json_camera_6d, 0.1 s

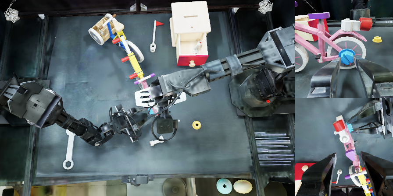R 32 8 783, -6 20 98, -99 9 -8, 45. L 4 56 897, 89 -43 14, 45 87 -21, 24. Camera 914, -1 -30 -95
{"right": {"position": [0.032, 0.008, 0.783], "rotation": [0.108, 0.976, -0.190, -0.992, 0.095, -0.078], "gripper": 0.045}, "left": {"position": [0.004, 0.056, 0.897], "rotation": [0.033, -0.249, -0.968, 0.447, 0.870, -0.209], "gripper": 0.024}}

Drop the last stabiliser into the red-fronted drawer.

{"right": {"position": [0.029, 0.033, 0.786], "rotation": [-0.078, 0.985, -0.156, -0.997, -0.079, 0.005], "gripper": 0.045}, "left": {"position": [0.004, 0.057, 0.897], "rotation": [0.033, -0.249, -0.968, 0.448, 0.870, -0.208], "gripper": 0.000}}
